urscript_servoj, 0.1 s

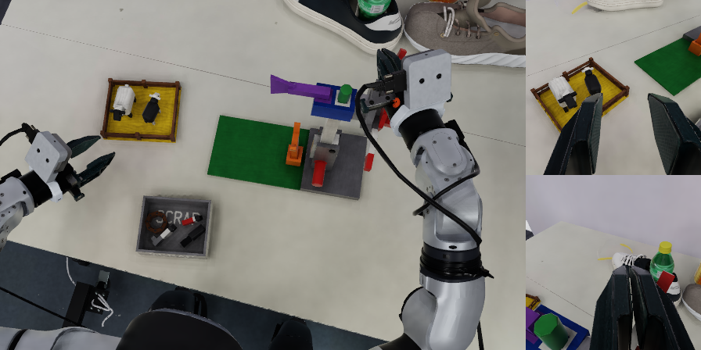R joints -83 -58 33 26 72 45 13, 456 -113 321, 82 54 -19, 54 -84 -3, 2. L joints 33 90 12 -5 -79 -8 -31, 290 260 140, 81 -47 -35, -50 -87 1, 33. Camera 79 -60 947, 28 8 -96, 27 -96 0
servoj([-1.4477, -1.0110, 0.5681, 0.4557, 1.2651, 0.7828, 0.2293]) # right
rq_move(248) # right
servoj([0.5685, 1.5724, 0.2090, -0.0933, -1.3802, -0.1430, -0.5335]) # left
rq_move(151) # left

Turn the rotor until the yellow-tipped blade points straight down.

servoj([-1.4672, -0.9825, 0.5951, 0.5092, 1.2203, 0.7536, 0.2551]) # right
rq_move(247) # right
rq_move(150) # left
